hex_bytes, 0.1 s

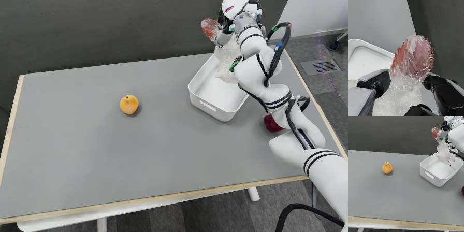R 143 498 591, -18 92 34, 15 -31 94, 39, tips 22 38 153, 20 103 163, 0 67 90, -19 65 80, -38 66 75. Camera 758, 0 87 49, 100 0 0

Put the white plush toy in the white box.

7DC7B48C980F8017F5FFF800800800800800800800800800800800800800800800
